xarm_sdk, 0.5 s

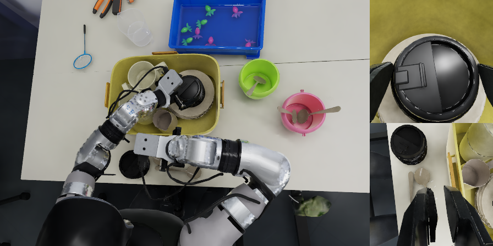R 195 -9 194, 6 57 -82, 99 -11 0, 17. L 385 -63 104, 44 -63 -63, -80 -59 3, 83. Camera 149 -200 874, 16 18 -97, 1 -98 -18
right.set_servo_cartesian([194.7, -9.1, 193.5, 179.9, -35.3, 83.9])
right.set_gripper_position(171)
left.set_servo_cartesian([384.7, -63.2, 104.1, 177.3, -50.7, -51.5])
left.set_gripper_position(843)

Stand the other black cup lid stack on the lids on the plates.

right.set_servo_cartesian([194.8, -9.0, 193.7, 179.8, -35.4, 83.9])
right.set_gripper_position(180)
left.set_servo_cartesian([385.0, -65.4, 106.3, 178.7, -50.8, -52.8])
left.set_gripper_position(850)
